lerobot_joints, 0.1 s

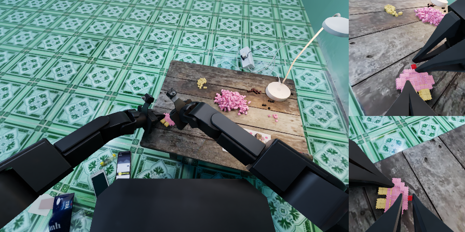R joints -21 13 50 -84 -24 2 45, 535 33 33, 46 51 -73, 74 -67 0, 14. L joints 21 -31 -51 78 43 -21 -14, 528 76 23, 43 -75 -49, -79 -59 20, 0. Torso joints 273. Base. Camera 217 24 570, 50 1 -87, 0 -100 0
{"right_j1.pos": -20.8, "right_j2.pos": 13.2, "right_j3.pos": 49.8, "right_j4.pos": -83.9, "right_j5.pos": -24.0, "right_j6.pos": 2.4, "right_j7.pos": 45.1, "right_grip.pos": 14, "left_j1.pos": 20.7, "left_j2.pos": -31.4, "left_j3.pos": -51.0, "left_j4.pos": 77.6, "left_j5.pos": 43.3, "left_j6.pos": -21.3, "left_j7.pos": -14.4, "left_grip.pos": 0, "t1.pos": 272.6, "forward.pos": 0.0, "left.pos": 0.0, "turn_left.pos": 0.0}

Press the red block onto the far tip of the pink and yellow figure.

{"right_j1.pos": -20.8, "right_j2.pos": 13.2, "right_j3.pos": 49.8, "right_j4.pos": -84.2, "right_j5.pos": -24.1, "right_j6.pos": 2.4, "right_j7.pos": 45.3, "right_grip.pos": 15, "left_j1.pos": 21.4, "left_j2.pos": -31.2, "left_j3.pos": -50.6, "left_j4.pos": 78.1, "left_j5.pos": 43.5, "left_j6.pos": -21.3, "left_j7.pos": -14.6, "left_grip.pos": 0, "t1.pos": 272.6, "forward.pos": -0.2, "left.pos": 0.0, "turn_left.pos": 0.0}
